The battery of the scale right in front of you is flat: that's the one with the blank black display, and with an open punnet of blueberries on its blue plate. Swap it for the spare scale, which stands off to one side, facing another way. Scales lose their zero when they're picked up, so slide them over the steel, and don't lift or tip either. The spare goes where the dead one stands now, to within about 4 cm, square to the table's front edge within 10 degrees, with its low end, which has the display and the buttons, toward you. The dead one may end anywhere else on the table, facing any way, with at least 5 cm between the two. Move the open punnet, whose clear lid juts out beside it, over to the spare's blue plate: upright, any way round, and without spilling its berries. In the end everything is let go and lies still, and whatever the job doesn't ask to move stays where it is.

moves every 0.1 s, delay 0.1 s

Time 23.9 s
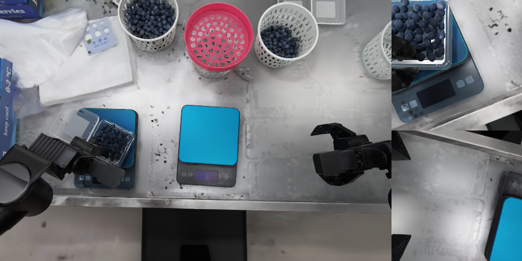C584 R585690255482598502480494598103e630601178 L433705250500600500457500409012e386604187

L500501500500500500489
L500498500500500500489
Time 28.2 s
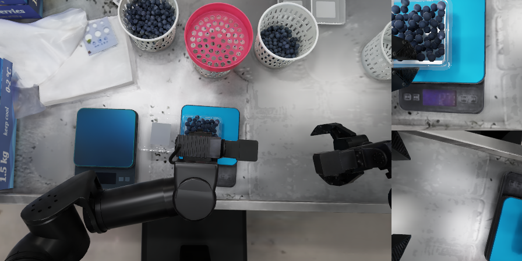C584 R585690255482598502480494598103e630601178 L508700256500600500495500400000e444630214

L517516501
L512514498
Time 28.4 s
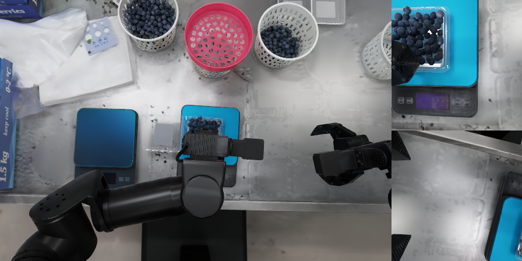C584 R585690255482598502480494598103e630601178 L511702258500600501495501400000e447630214

L504510497e506499501
L500509495e501499502
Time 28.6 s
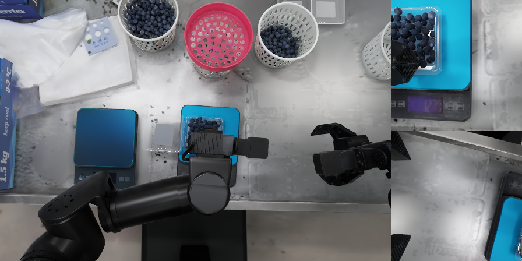C584 R585690255482598502480494598103e630601178 L513703258501600501496501400000e449630214

L497508494
L496508493498500502520
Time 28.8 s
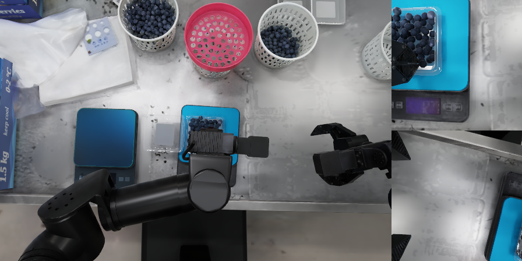C584 R585690255482598502480494598103e630601178 L513703259501600501496501400000e449630215

L496508493498500502520
L496508492498500502518
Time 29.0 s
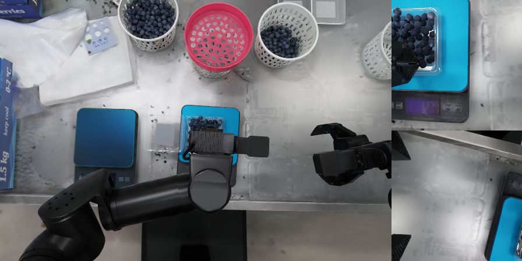C584 R585690255482598502480494598103e630601178 L513703259501600502496502400013e449630215

L496508490498501502507
L497507491
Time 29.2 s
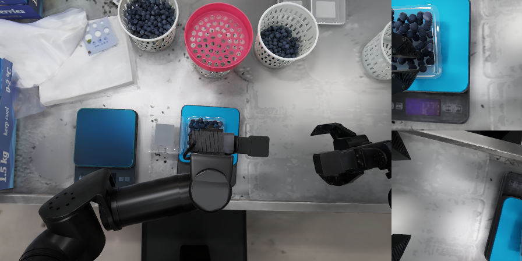C584 R585690255482598502480494598103e630601178 L513703259501600502496502400019e450630215

L497507492
L497506493
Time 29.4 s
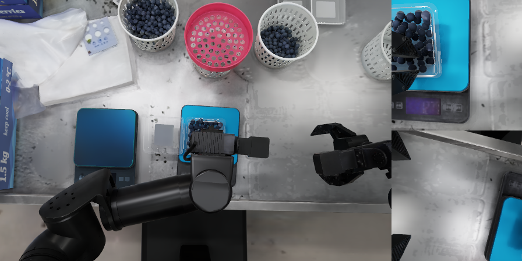C584 R585690255482598502480494598103e630601178 L513703259500600502496502400019e450630215

L497506493
L497505493
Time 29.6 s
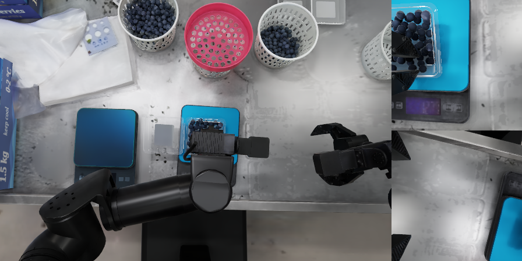C584 R585690255482598502480494598103e630601178 L513704258500600502496502400019e450630215

L497504493
L497490493
L497476494
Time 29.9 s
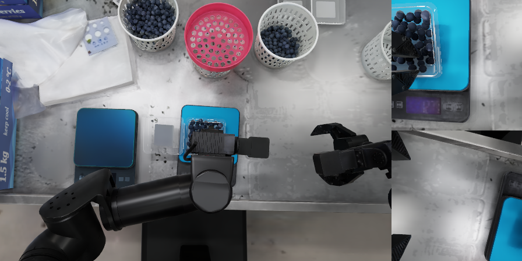C584 R585690255482598502480494598103e630601178 L512702256499600499496499400019e449629216

L493462501501501494500
L486454503501500488500
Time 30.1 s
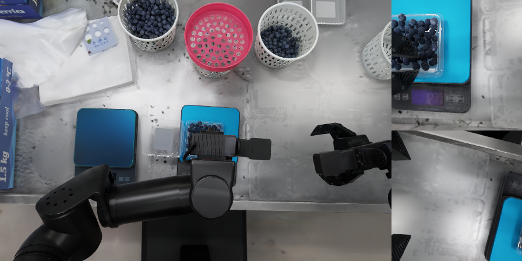C584 R585690255482598502480494598103e630601178 L512695256503600499495500400020e445628218

L474455502500499484540
L468459501500500482540e437495480
